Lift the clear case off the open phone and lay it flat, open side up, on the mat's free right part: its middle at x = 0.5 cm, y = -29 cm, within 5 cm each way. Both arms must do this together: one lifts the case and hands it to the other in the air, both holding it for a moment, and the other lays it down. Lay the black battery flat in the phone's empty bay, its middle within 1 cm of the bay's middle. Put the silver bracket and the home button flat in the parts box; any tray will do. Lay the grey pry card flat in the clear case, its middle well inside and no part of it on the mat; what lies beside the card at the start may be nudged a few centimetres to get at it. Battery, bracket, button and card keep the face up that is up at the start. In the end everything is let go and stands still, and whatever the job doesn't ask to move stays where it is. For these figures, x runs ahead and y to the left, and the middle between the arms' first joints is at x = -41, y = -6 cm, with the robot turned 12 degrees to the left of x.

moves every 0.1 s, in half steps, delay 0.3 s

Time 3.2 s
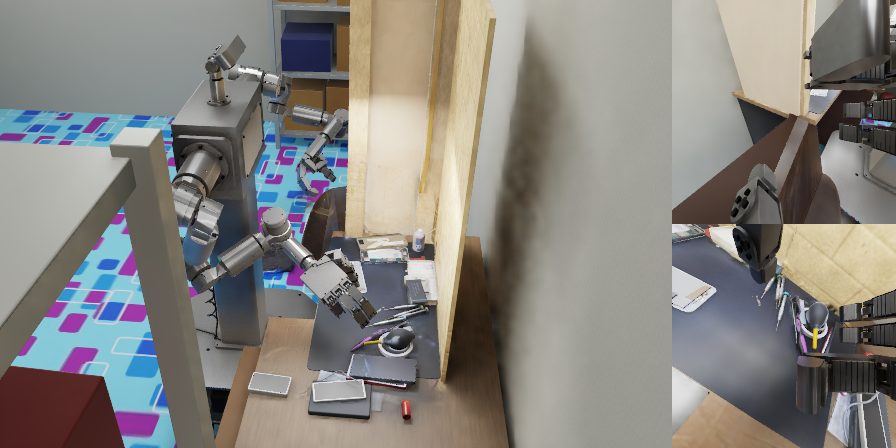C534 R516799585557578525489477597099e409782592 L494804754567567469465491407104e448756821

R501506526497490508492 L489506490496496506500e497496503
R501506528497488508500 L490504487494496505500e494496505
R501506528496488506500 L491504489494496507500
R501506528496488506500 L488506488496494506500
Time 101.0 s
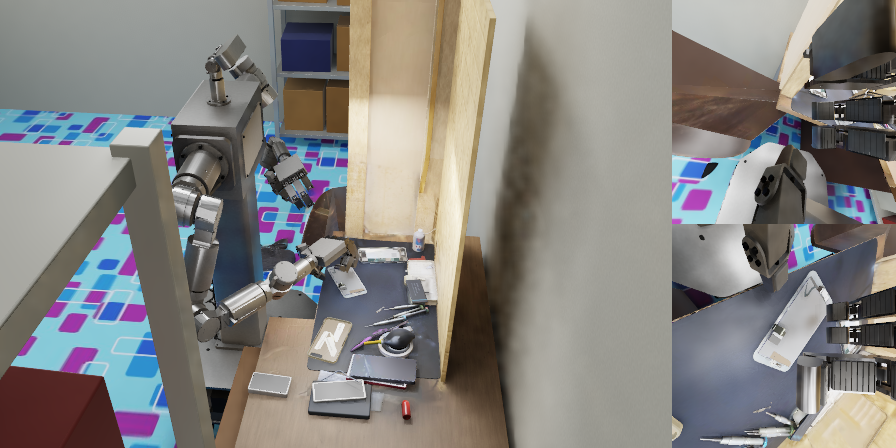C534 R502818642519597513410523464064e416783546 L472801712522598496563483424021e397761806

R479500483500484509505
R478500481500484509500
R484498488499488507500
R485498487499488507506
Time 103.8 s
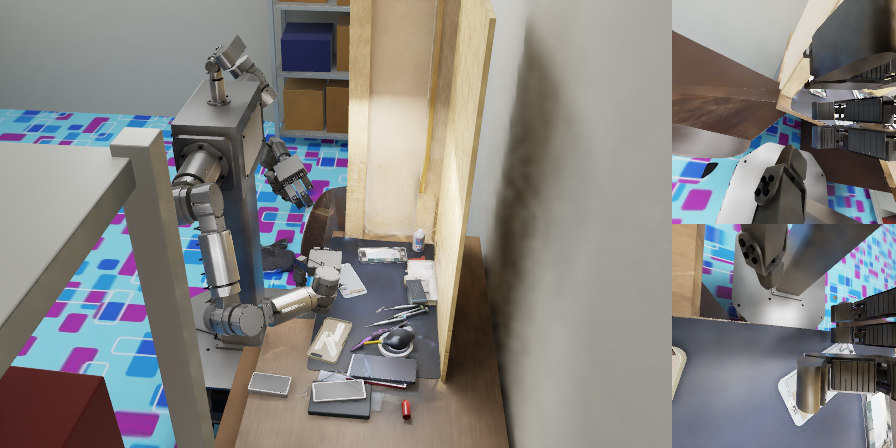C534 R486818627474596509444493417076e447764527 L472801712522598496563483424021e397761806

R502500499501494502500
R503502497500492504500
R505500498500494504500
R504500498500494504500
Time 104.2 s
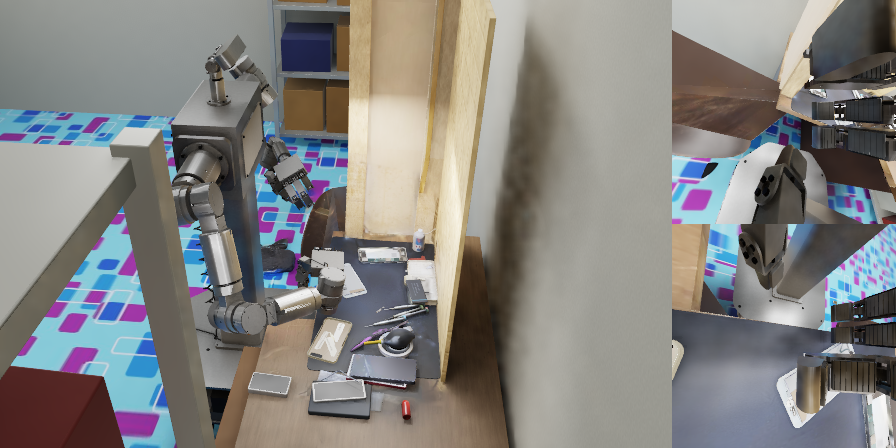C534 R487819627471595508448491415076e448765529 L472801712522598496563483424021e397761806

hold
hold
hold
hold
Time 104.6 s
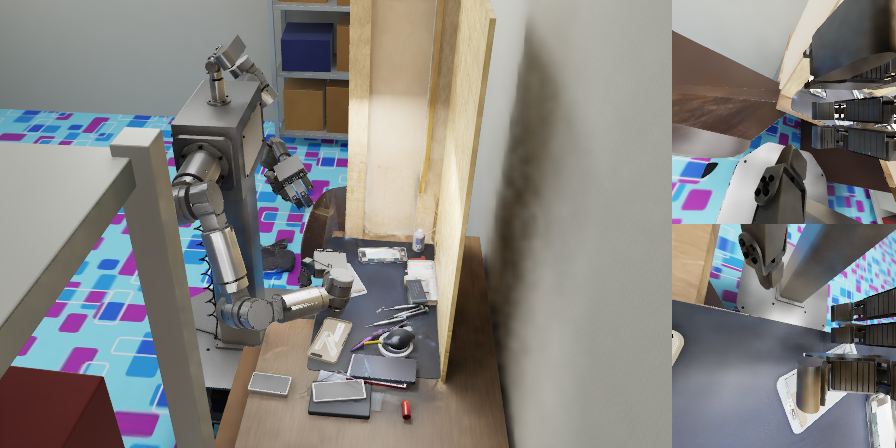C534 R487819626468594506452490413076e451764532 L472801712522598496563483424021e397761806

hold
R500502500
R503504501
R503504501
R503504501
R502504499
R500504500
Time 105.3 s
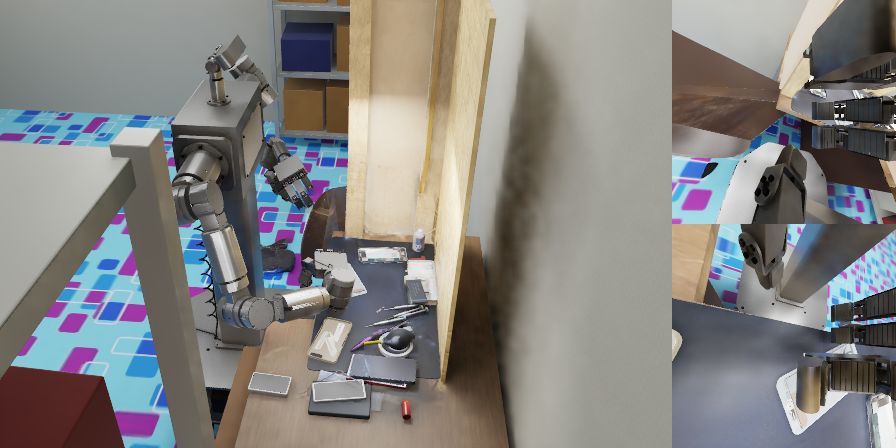C534 R488820626467594506452489413076e452764533 L472801712522598496563483424021e397761806

R501504502
R503506501
R502506499
R500504500
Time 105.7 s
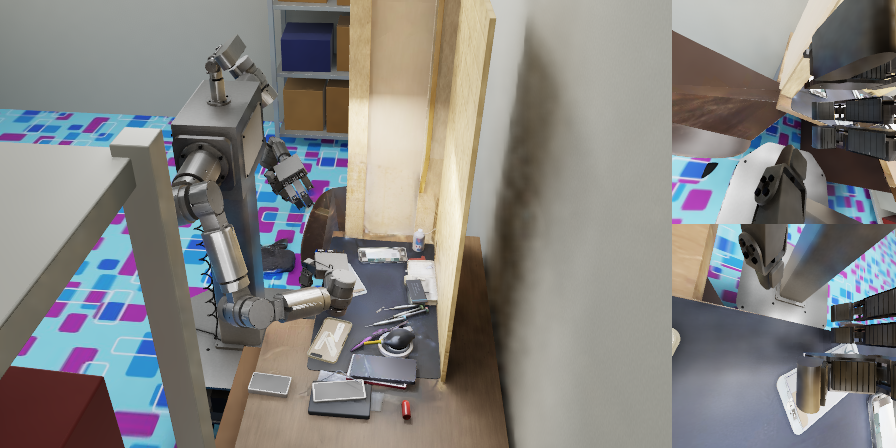C534 R488820627467594507452489413076e452764533 L472801712522598496563483424021e397761806

R500504500
hold
R500504500
R500504500
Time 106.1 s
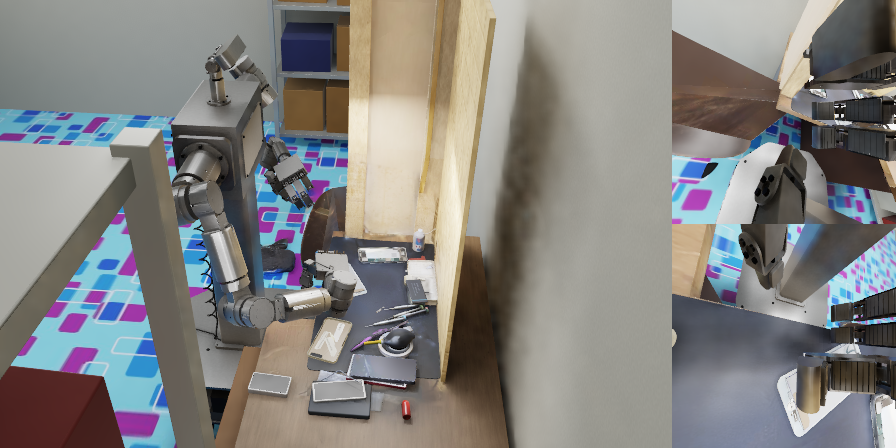C534 R488821627467594507452489413076e452765534 L472801712522598496563483424021e397761806

R500504500
R500506500
R500506500
R500504500
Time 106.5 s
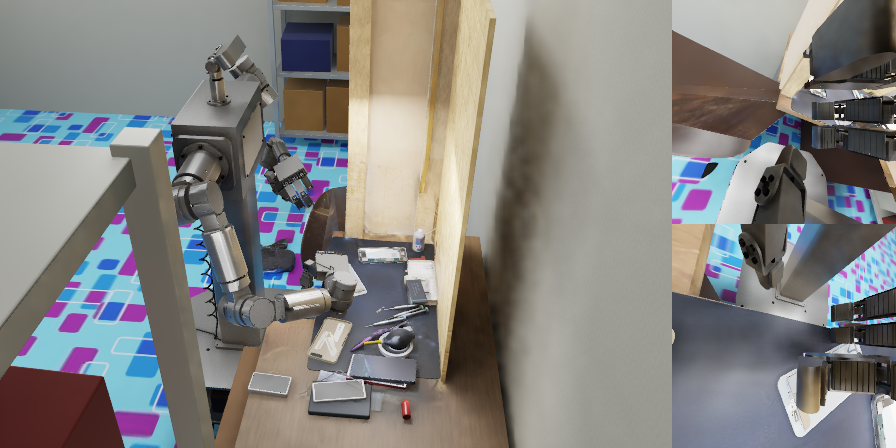C534 R488822627467594507452490413076e452765534 L472801712522598496563483424021e397761806

R500500500
hold
hold
hold
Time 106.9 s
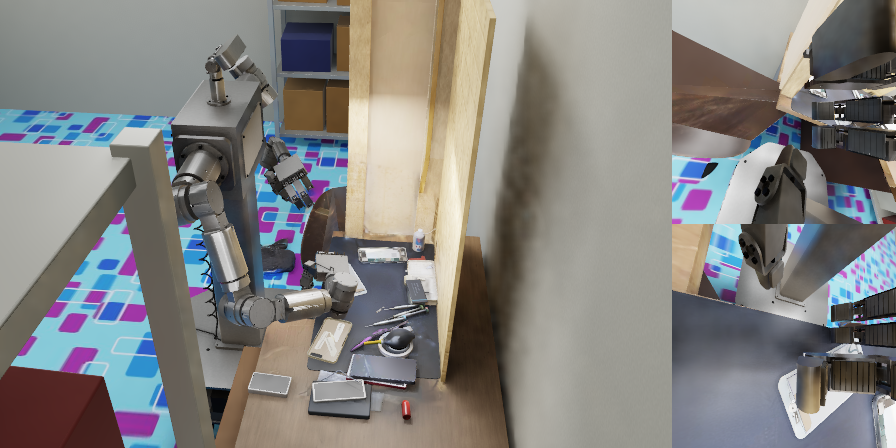C534 R489822627467594507452490413076e452765535 L472801712522598496563483424021e397761806

R505502502
R511504504
R511502506
R510500509
R510500509502500499500
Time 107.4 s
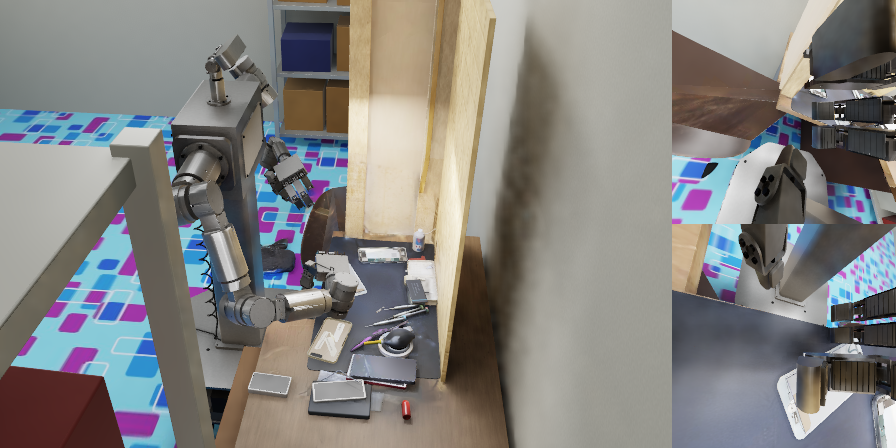C534 R489822627466594507453490412076e453765536 L472801712522598496563483424021e397761806

R508500507
R505502506
R505506506
R505504506
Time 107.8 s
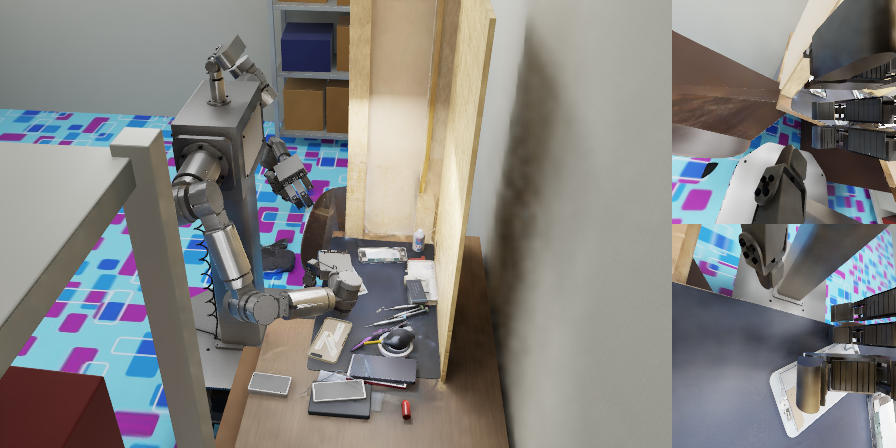C534 R491822629467594508453491412076e455765539 L472801712522598496563483424021e397761806

R504500505
R506502504499500498505
R506502504
R506500504
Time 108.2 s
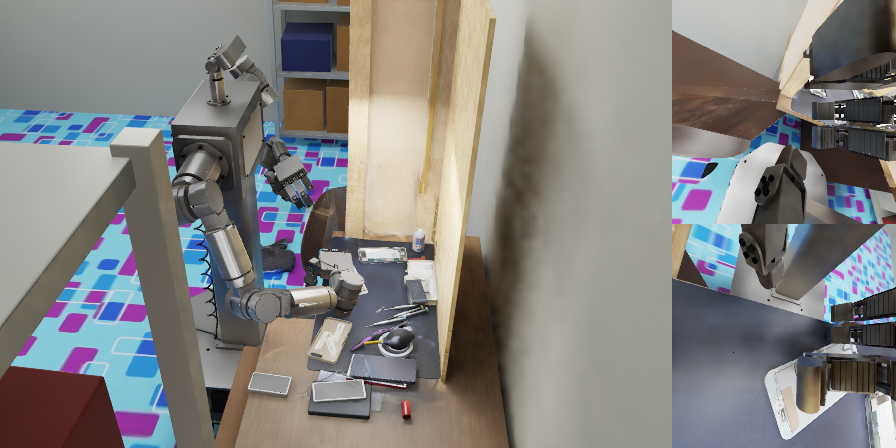C534 R491822631466594508453491412075e456765540 L472801712522598496563483424021e397761806

R505500502
hold
R503500501
R503502503
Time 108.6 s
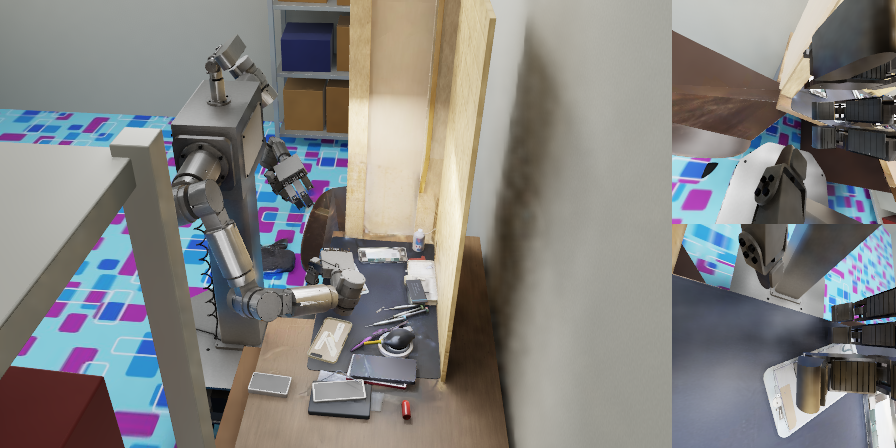C534 R492822632467594508453491412076e456765542 L472801712522598496563483424021e397761806

R503502503
R503500503
R503500503
R504500505
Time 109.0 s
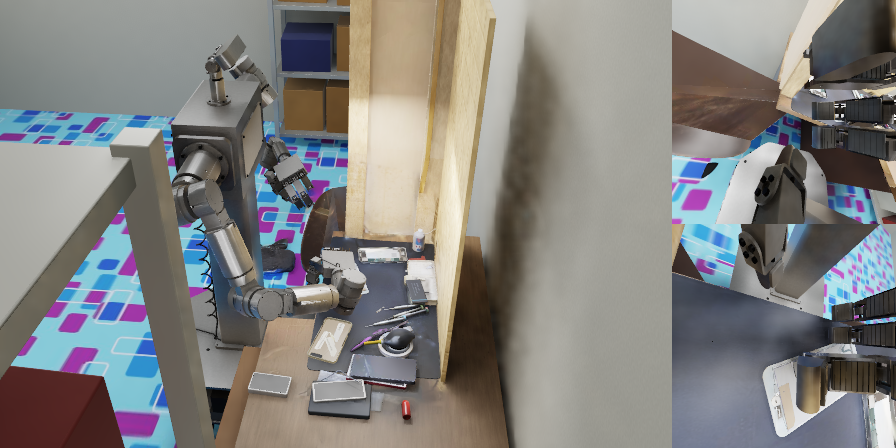C534 R493822632467594508453491412076e457765542 L472801712522598496563483424021e397761806

R503502503
R503502503
R503500503
hold
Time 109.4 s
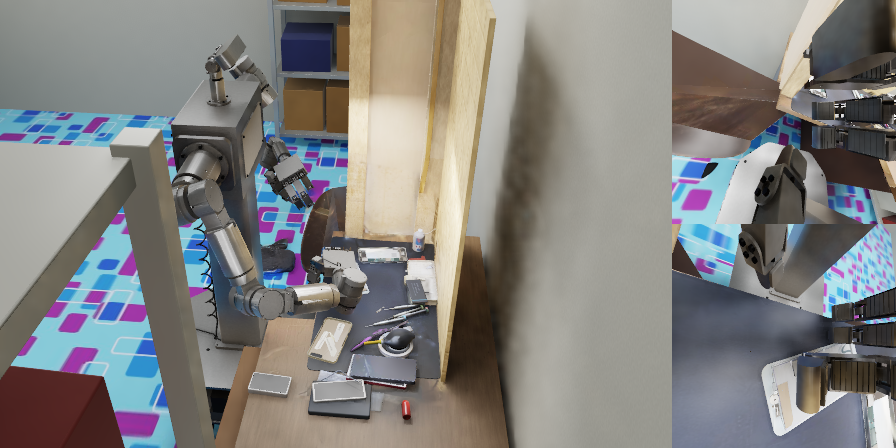C534 R493822633467594508453491412076e457765543 L472801712522598496563483424021e397761806

hold
hold
hold
R500500500
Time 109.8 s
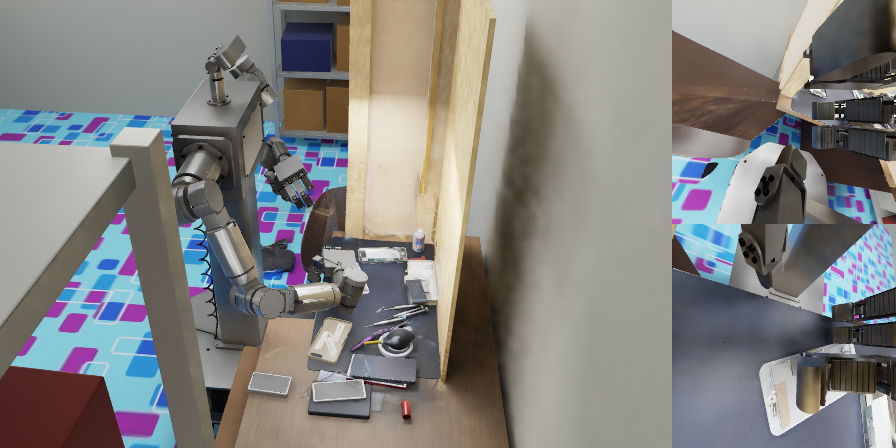C534 R494822634467594508453491412076e458765544 L472801712522598496563483424021e397761806

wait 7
R499486498500502500500
R498474496500506500500
R512460492498516496500
R523450492498526495500
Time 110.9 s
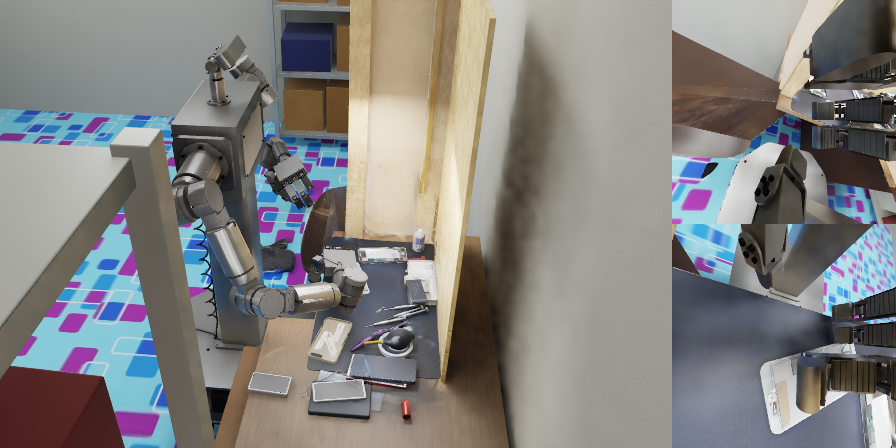C534 R494822634467594508453491412077e458765543 L472801712522598496563483424021e397761806

R531458491497532493500
R534468489495534494500
R532480492496528495500
R527492492498524495500e480502485
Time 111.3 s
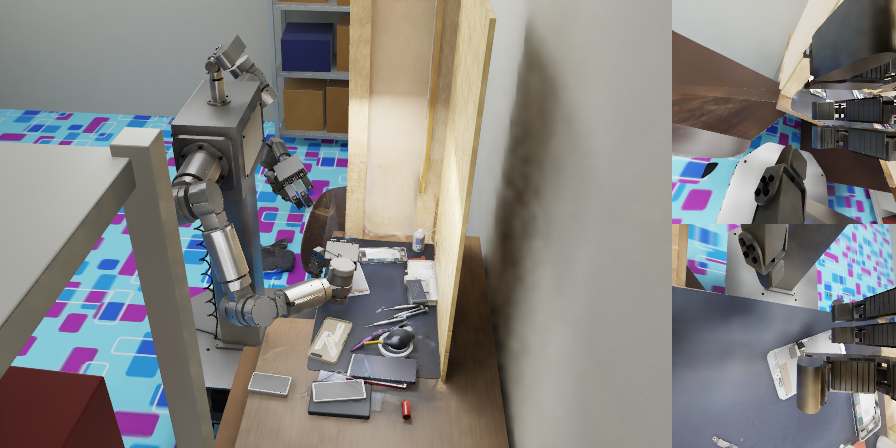C534 R498813632472595511439491421078e453763533 L472801712522598496563483424021e397761806

R525494493498524495500e481504487
R525494493498522495500
R526496495498522495500
R526496495498524496500
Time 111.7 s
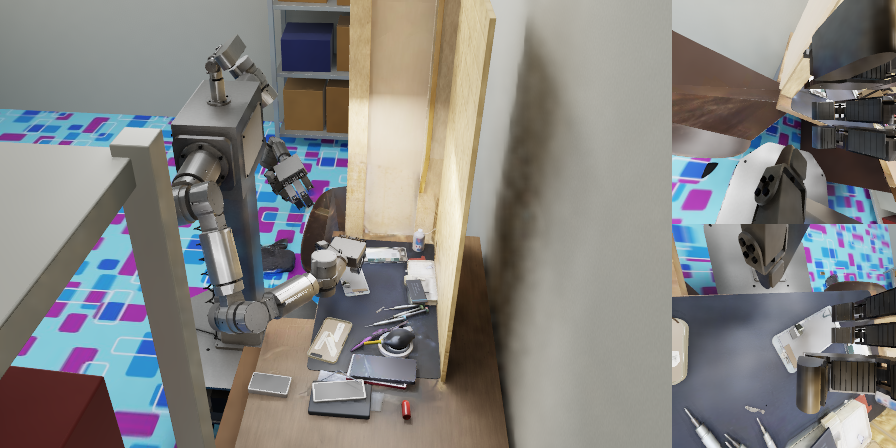C534 R505809630478596514424492436078e449761526 L472801712522598496563483424021e397761806

R525494493497524497500
R525494493496522495500
R528494494498522495500
R516496497499514498500
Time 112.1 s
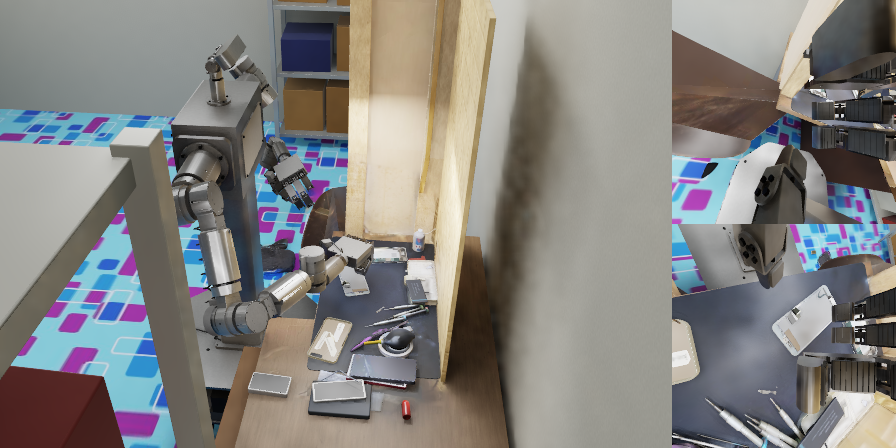C534 R510808629484597516413494451078e449759523 L472801712522598496563483424021e397761806

R513496499500514500500
R521496497498522496500
R524496496499524498500
R524494496499522498500
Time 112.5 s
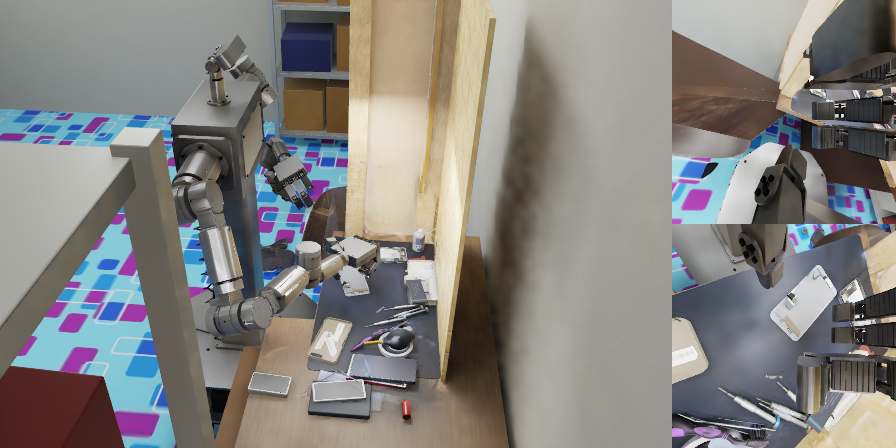C534 R515808627489598515407496463078e452756522 L472801712522598496563483424021e397761806

R523494496498522496500
R523494498498524496500e480538529
R525496498498522496500e475544533
R522498501501522497500
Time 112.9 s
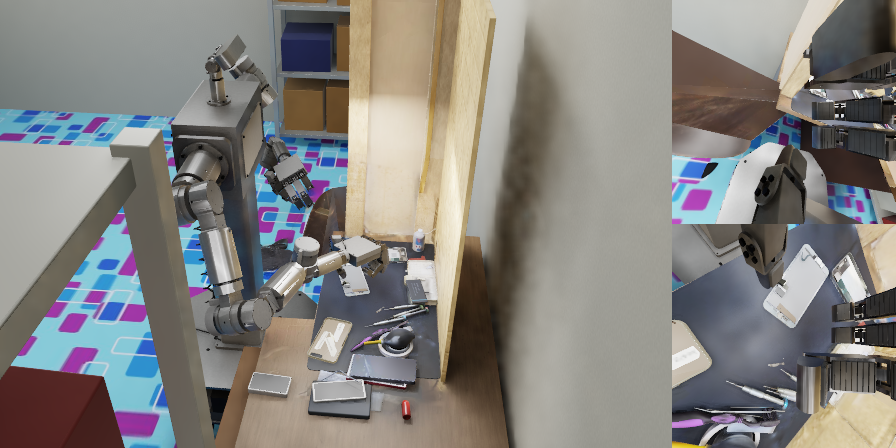C534 R521807626495599515402498480078e451760525 L472801712522598496563483424021e397761806

R523496498501522497500
R515498500499514498500
R516500502499512498500e474532536
R522502501499516498500e467542550
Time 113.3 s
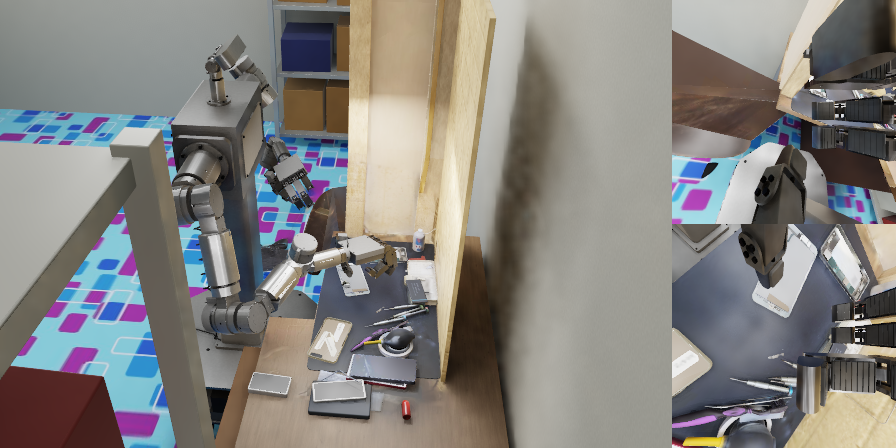C534 R525806625500599514400500495078e447767531 L472801712522598496563483424021e397761806

R524504505502518499500
R526502504500518496500
R514500502499510498500
R514502502499508498495e477522541
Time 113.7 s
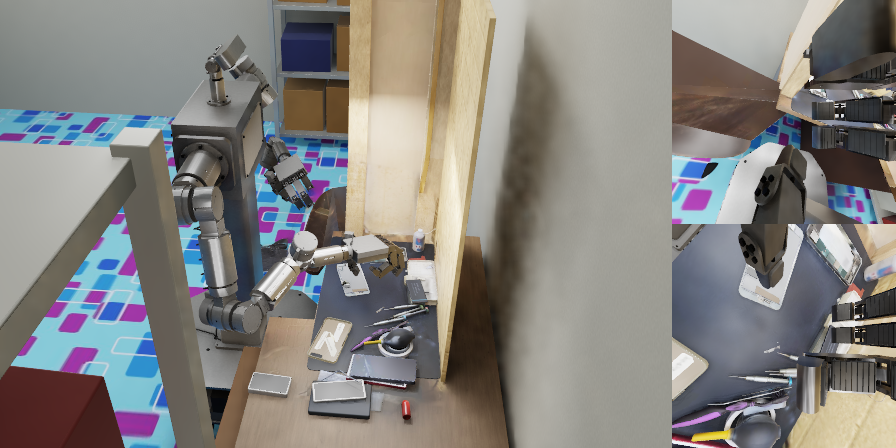C534 R531806625504599512400503509078e443774540 L472801712522598496563483424021e397761806

R524502500498514496495e470528560
R526502504501518497500
R526502504501516497500
R517502503499510498500
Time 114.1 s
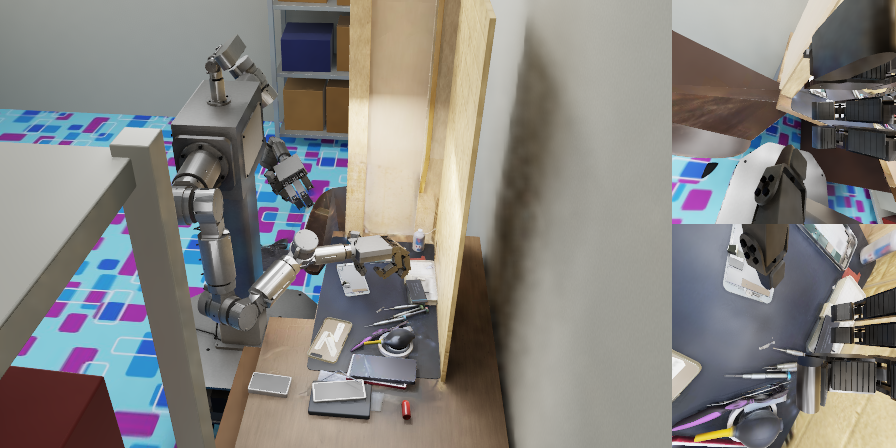C534 R536806625508599510402506518074e440778549 L472801712522598496563483424021e397761806

R517502503499510498500
R524504500499514498500e487508554
R525502502498514496500e488506556
R520502504501512497500
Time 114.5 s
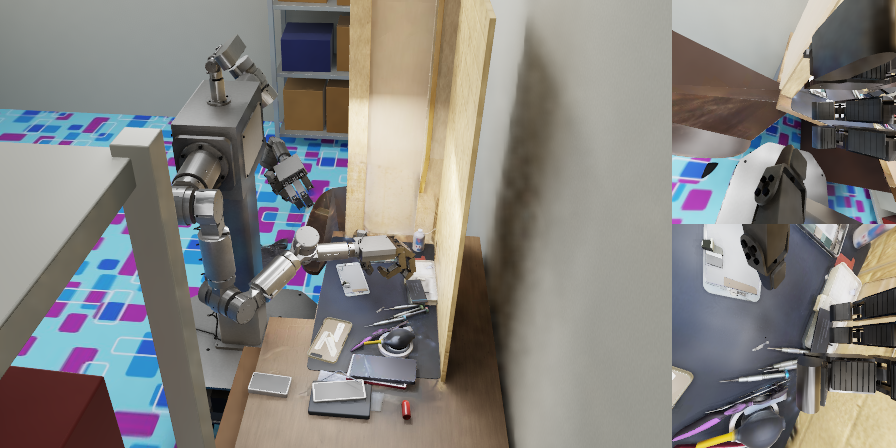C534 R540807625511599509404508528072e438781559 L472801712522598496563483424021e397761806

R519502503499512498500
R512502501499508498500
R510500502499506498494
R513502501499508498494
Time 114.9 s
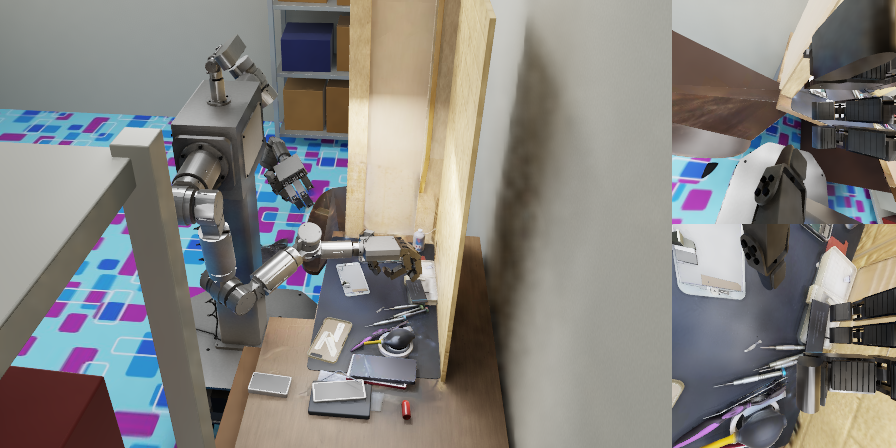C534 R545808625513599507408510538072e436782569 L472801712522598496563483424021e397761806

R513502501499508498500
R512502501499508498500
R512500501500506500500
R512500501500506500500
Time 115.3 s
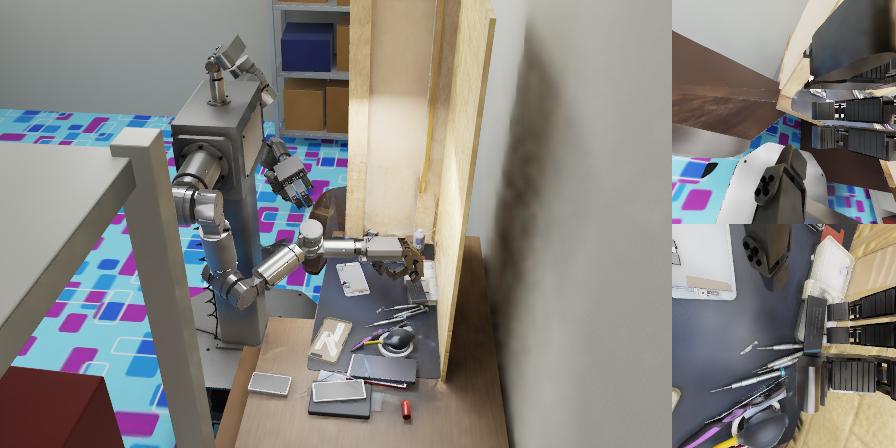C534 R548808625515599505411511543065e437781574 L472801712522598496563483424021e397761806

R510500502
R507500501499504498500
R507502501499506498500
R507500501
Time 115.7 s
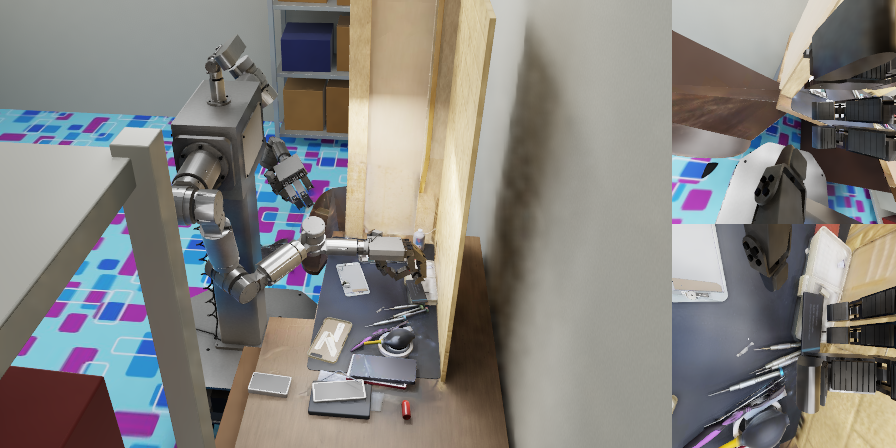C534 R550809625515599504413512548065e438780579 L472801712522598496563483424021e397761806

R504500500
R504500500502504499500
R504500500
R504500500500502500500
